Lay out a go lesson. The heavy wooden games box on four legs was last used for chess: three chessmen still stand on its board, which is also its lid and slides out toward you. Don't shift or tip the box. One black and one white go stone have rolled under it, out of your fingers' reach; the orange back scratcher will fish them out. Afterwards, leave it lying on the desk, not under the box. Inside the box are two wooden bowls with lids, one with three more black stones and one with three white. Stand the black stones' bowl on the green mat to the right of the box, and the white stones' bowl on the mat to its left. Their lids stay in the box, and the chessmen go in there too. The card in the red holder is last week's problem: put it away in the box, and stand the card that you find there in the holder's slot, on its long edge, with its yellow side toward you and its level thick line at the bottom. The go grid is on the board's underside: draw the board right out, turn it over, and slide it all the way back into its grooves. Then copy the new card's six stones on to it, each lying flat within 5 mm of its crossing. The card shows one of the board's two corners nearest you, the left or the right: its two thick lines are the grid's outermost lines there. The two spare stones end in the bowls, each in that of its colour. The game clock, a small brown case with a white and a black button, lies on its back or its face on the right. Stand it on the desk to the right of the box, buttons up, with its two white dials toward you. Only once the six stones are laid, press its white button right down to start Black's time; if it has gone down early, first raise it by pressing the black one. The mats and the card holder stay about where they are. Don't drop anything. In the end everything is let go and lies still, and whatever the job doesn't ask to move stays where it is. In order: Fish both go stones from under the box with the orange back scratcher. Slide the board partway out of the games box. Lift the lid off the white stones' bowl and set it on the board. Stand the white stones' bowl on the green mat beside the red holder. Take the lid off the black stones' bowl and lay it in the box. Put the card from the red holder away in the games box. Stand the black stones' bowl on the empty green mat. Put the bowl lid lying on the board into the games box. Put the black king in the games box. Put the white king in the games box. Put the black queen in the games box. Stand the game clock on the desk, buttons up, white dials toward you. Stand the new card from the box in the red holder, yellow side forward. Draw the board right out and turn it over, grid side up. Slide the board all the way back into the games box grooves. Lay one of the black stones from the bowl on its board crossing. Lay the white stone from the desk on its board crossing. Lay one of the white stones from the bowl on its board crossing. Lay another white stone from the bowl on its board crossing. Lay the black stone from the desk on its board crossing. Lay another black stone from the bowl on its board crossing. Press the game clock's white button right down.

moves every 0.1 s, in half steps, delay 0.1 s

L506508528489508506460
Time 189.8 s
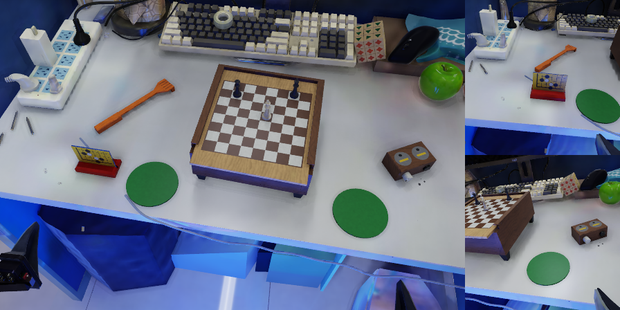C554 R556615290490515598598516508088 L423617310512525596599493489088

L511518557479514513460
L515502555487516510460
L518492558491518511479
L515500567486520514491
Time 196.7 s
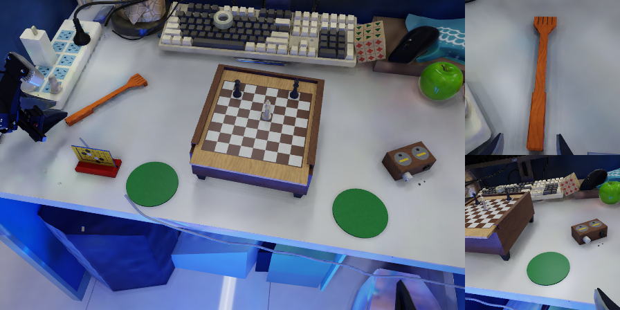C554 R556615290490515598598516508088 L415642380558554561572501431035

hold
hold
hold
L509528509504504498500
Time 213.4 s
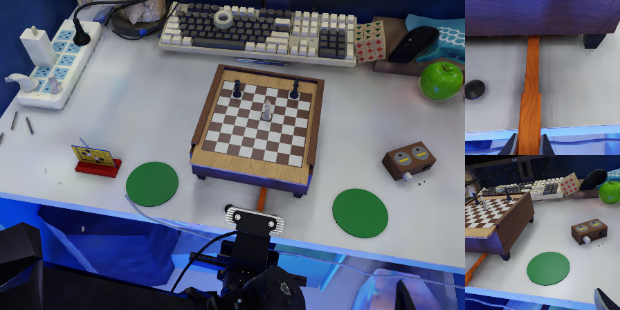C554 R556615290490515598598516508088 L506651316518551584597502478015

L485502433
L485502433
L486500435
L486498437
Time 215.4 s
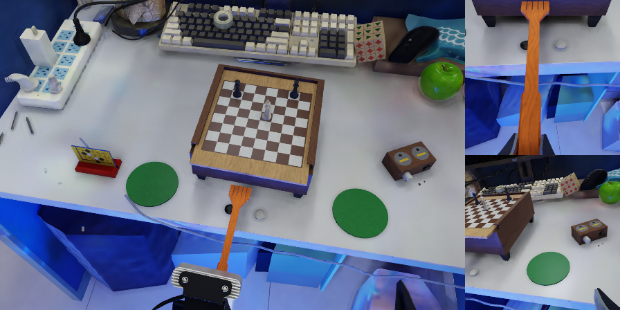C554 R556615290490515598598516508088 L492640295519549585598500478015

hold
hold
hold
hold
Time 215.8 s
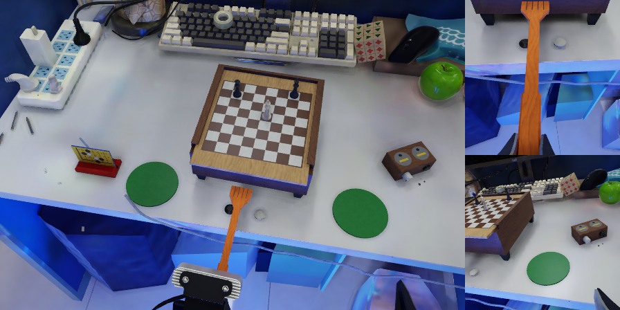C554 R556615290490515598598516508088 L493641295519550585597500478015

R489500509501500490460 L485474492500502500490
R478500517501500480460 L470450484500506500490
R475496523505504473460 L461436479500508502490
R488490518505506479474 L472460483501508504490
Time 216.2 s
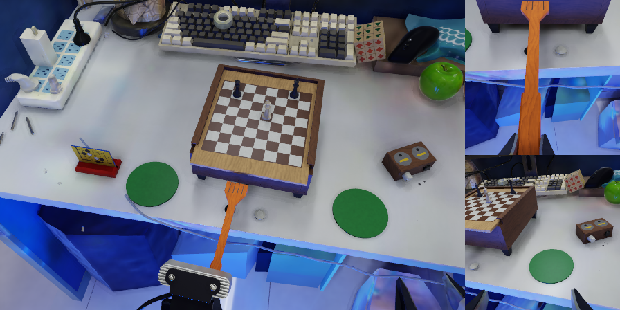C554 R552616292489518598599509510050 L489634294522549584597498476015

R488490520507506479487 L467464494499508506490
R483494522505504477500 L458456499499510506490
R475492525507504473500 L452442502501512504490
R486486518508504483500 L468466500501510504490
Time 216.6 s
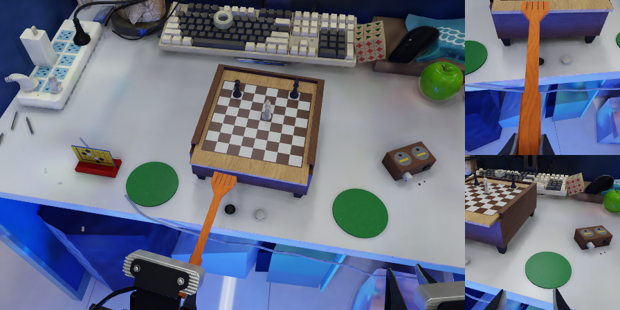C554 R548618295493519598599493509031 L483624293527549583596498471015

R486486518510504483500 L469484522499510506490
R480492521507504477500 L463490545499510506490
R475494523507504473500 L461480557500512502490
R486488518508504483500 L478484535502512502490
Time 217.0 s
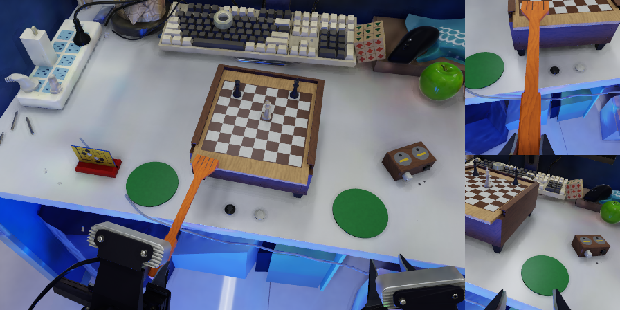C554 R543619299497519598597476508031 L473619300530550581594499466015

R486490518506504483500 L483492539502512502490
R480496521505502479500 L481500553500512502490
R475498523505502473500 L474496568502514500490
R484494516506502481500 L488496546502514500490
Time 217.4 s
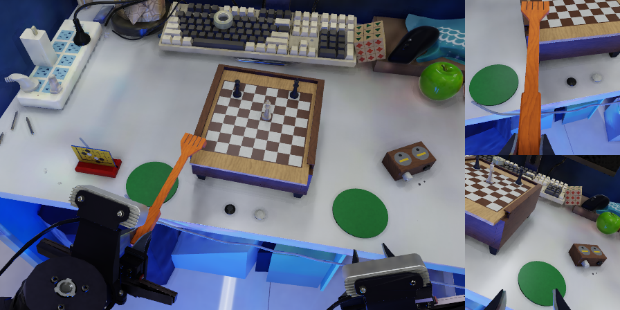C554 R539620303499518598593463508031 L467619310533551580592500461015

R484494516506504481500 L490494546502514500490
R480500519503504477500 L483496557502512500490
R477500523505504473500 L478494567502512498490
R484498516504502481500 L490490548502512498490
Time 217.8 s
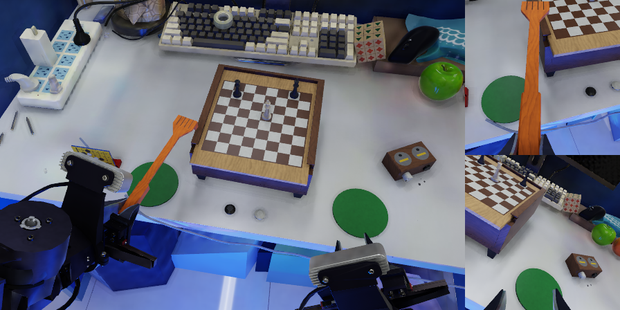C554 R534620306502517599586450506031 L462620320537552577590500457015

R484498514504502481500 L492488547504514498490
R480502519503502477500 L483492559504514498490
R477504521503502473500 L477490570504514498490
R484500514503504479500 L488488550504512498490
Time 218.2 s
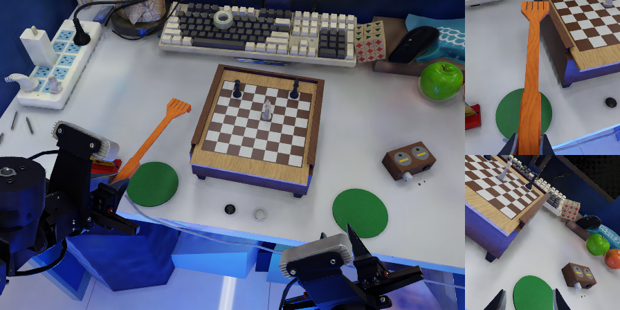C554 R530622310504515599578438506031 L456620331540552576588500453015

R484500514503504479500 L492488547504514498490
R482504518503504475500 L485490558504514498490
R477506521503502473500 L477490572504512498490
R484502514501502480500 L486490550504512498490
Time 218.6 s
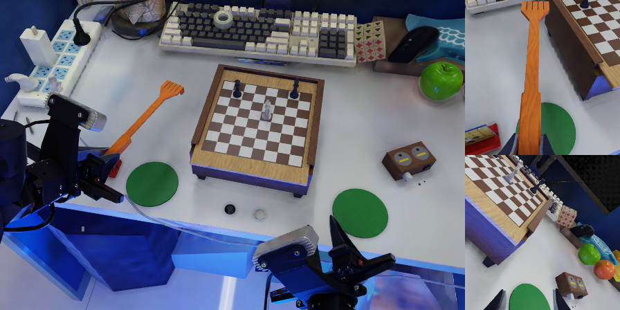C554 R526623313507513599568427505031 L452619342544552573586500449015

R484500514501502480500 L490498550504512499490
R480504519503502475500 L490504560504514499490
R475506521503502473500 L485508571504514498490
R484502514502502482500 L492500549504512498490
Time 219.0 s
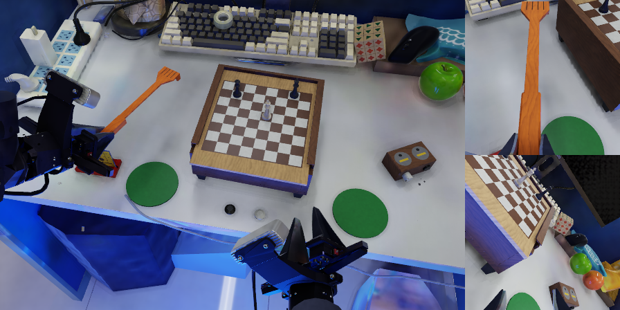C554 R521624317509511599557418504031 L447621353548552571583500444015

R485502512501504480500 L500508548504512498490
R482504516503504475500 L503520558504514498490
R474506519502502471500 L499532567502514498490
R484502514501502480500 L502518546504512498490
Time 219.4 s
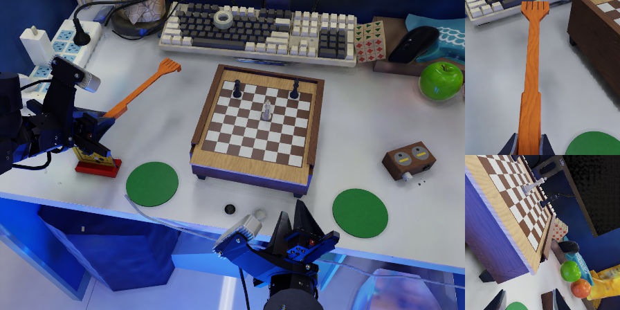C554 R518625320511509599547412503031 L446626362551552568580499440015

R484502514501502480500 L508518543506512497490
R480504517501502476500 L511526553504514498490
R474506519502502471500 L506538562504512498490
R483504512501502480500 L505526542502510498490
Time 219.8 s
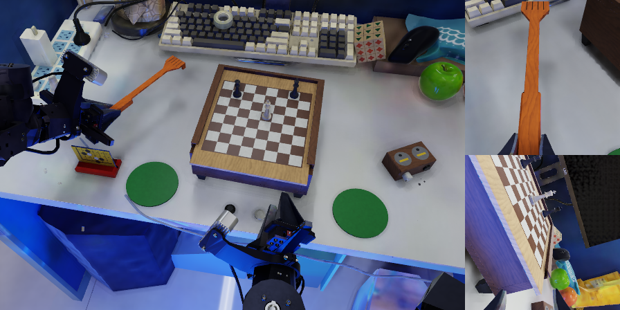C554 R513626323512507599534406502031 L446632372555551566577500436015

R486504514501502480500 L507526541504510498490
R480504517501502476500 L509528553504514498490
R474506519502502471500 L506542560502514498490
R483502512501502480500 L507530537500510498490
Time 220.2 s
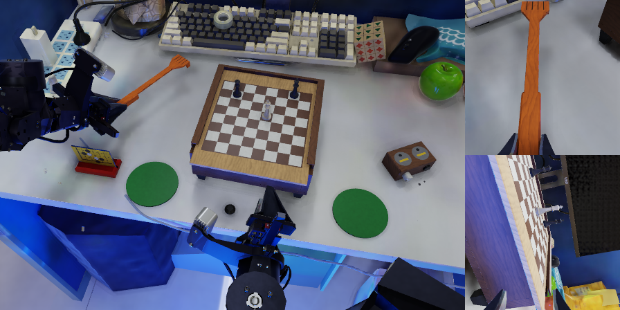C554 R509628326513504599520402501031 L446639381558551564574500433015

R480504517501502476500 L508534531502510498490
R473506524502504469500 L509544537502512498490
R472508520500502472500 L506544533502510498490
R489502507500502484500 L506530515499506496490
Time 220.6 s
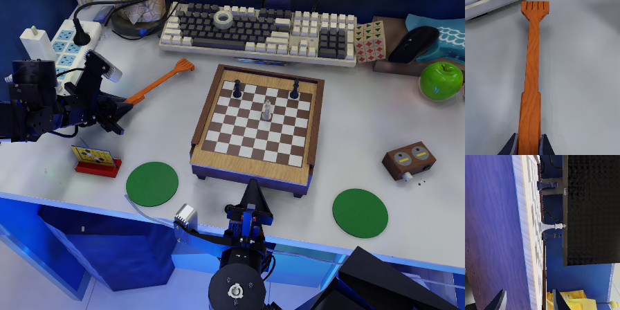C554 R503630331514501599502400501031 L445649389560552561571500430015

R498498502501502494500 L509516505501506496490
L508508501503504496490
L506506501
L506506499
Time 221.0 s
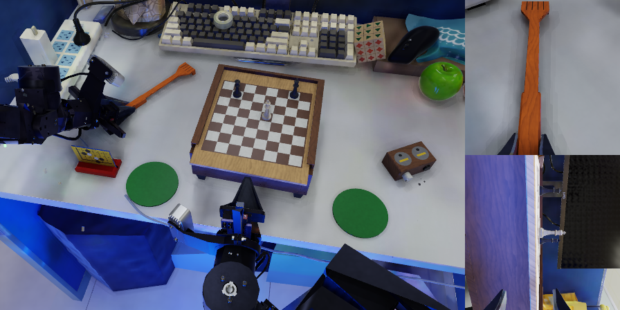C554 R503630331514500599499400500031 L445651390561550561570501429015

L506506497
L505506495
L505506495
L505506495498502498516
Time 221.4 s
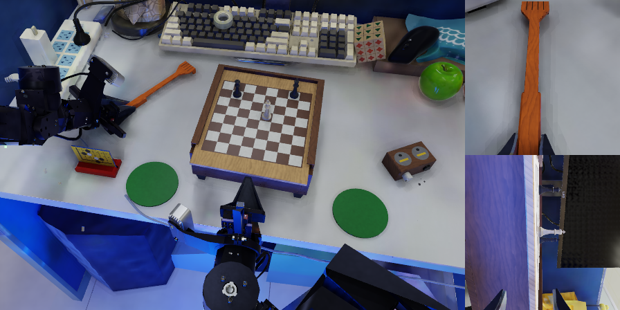C554 R503630331515500599499400500031 L446651391562549561570501429015

L503506496496502499516
L503506496496502501513
hold
hold
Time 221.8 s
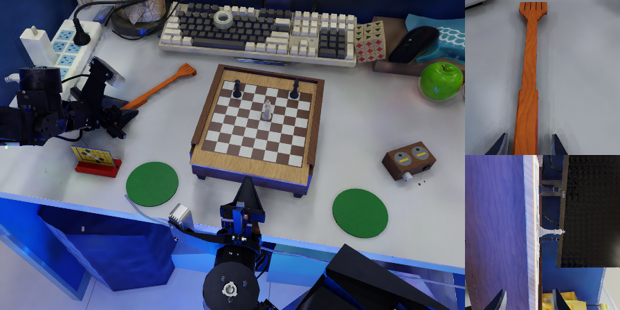C554 R503630331515500599499400500031 L446652390562550560570500428029

hold
hold
L497490494
L493480491
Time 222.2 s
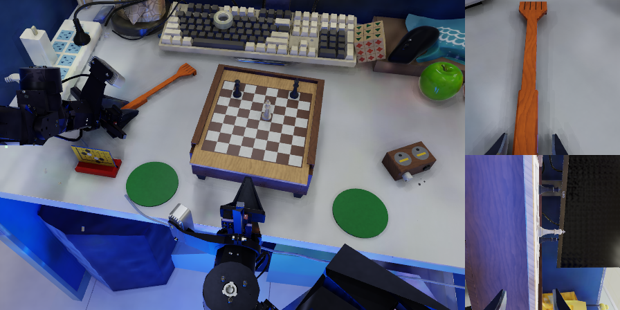C554 R503630331515500599499400500031 L446652390562550560570500428029

L486468486
L482456488
L487438479501496504500
L496428466493494511500
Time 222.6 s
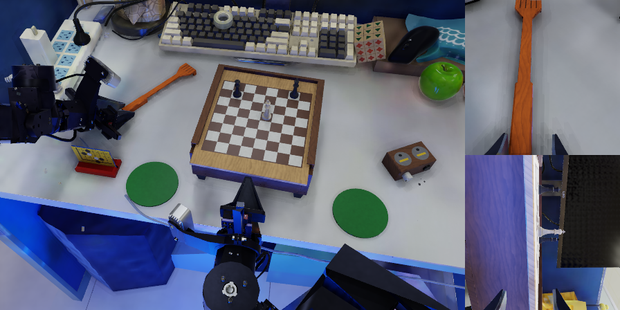C554 R503630331515500599499400500031 L444647385562553558570497429029

L500436468492492513500
L509444461488490516500
L512452452482488518500
L513454460484488516500
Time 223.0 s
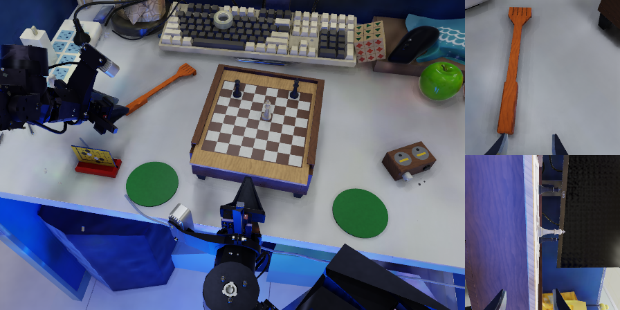C554 R503630331515500599499400500031 L446638378555562556572498431029

L511452460482486516500
L507454461482484518500
L509452463484486518500
L503466479493490511500
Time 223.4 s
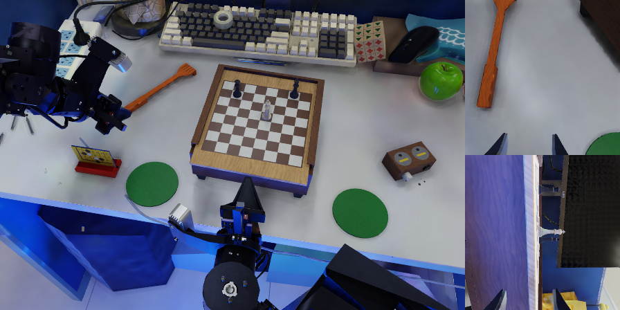C554 R503630331515500599499400500031 L450630370544575550576498436029

L498476484493492509500
L498474486493492507500
L502468486495492507500
L503468490497492506500
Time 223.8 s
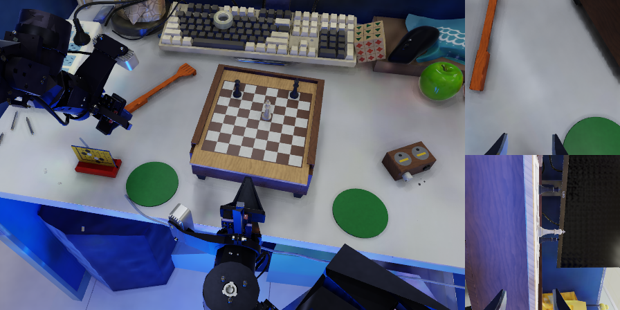C554 R503630331515500599499400500031 L451626364537581545579498439029

L499474492499492506500
L499476494501494504500
L499476496501494504500
L500474498501494504500
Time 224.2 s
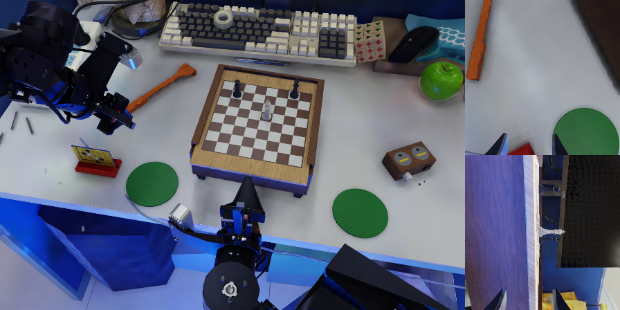C554 R503630331515500599499400500031 L452624362533584542580499440029

L500474498501494504500
L498480500
L497484504
L495486509
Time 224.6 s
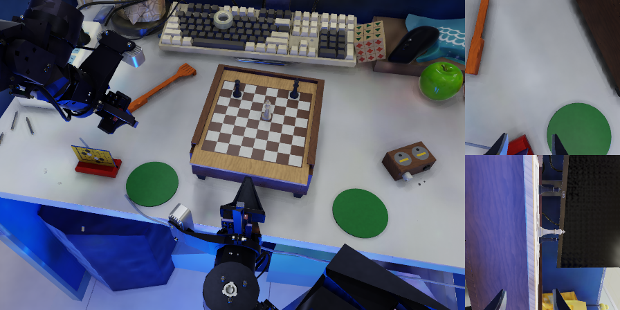C554 R503630331515500599499400500031 L453623360531586541581499442029

L495484509
L495484509
L497488508
L497492506
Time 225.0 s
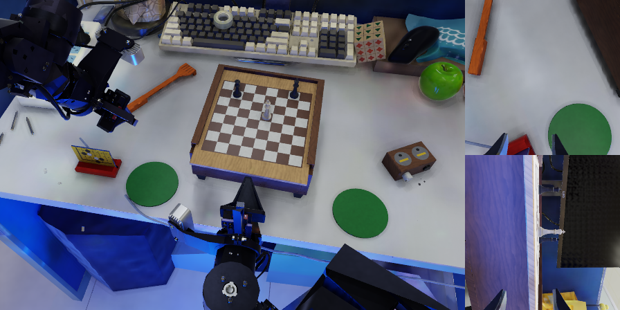C554 R503630331515500599499400500031 L453622361530585542582500442029

L499496504
L499498504
hold
hold
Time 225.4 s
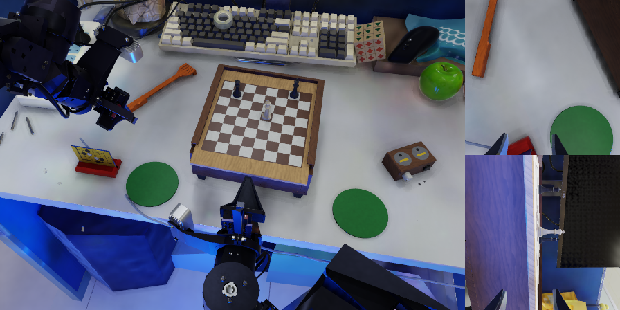C554 R503630331515500599499400500031 L452621361530585543582500443029

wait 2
R502498516 L531498502
R506498531 L559498506498502502500
R505500538 L573502505
R504506530 L570512499494502501500
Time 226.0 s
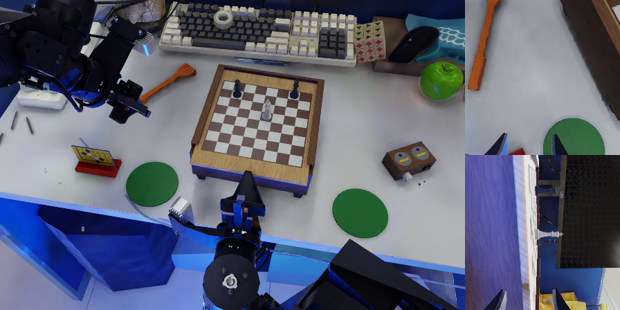C554 R504629334515499599499400499031 L459619363531584545581501442029

R501506522 L569512501494500501500
R498504516 L567508501
R500504512 L569510501494500503500
R499504510 L571510503494500503500
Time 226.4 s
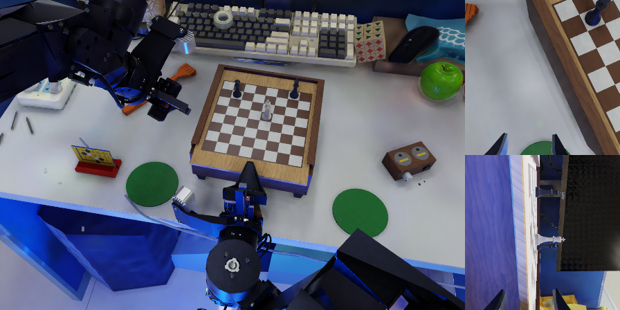C554 R504629338515499599499400500031 L473619364532584543580500441029

R499504508 L565510502494502503500
R499504506 L564510500494502503500
R499504504 L567510501495500505500
R499504504 L566510499495500505500
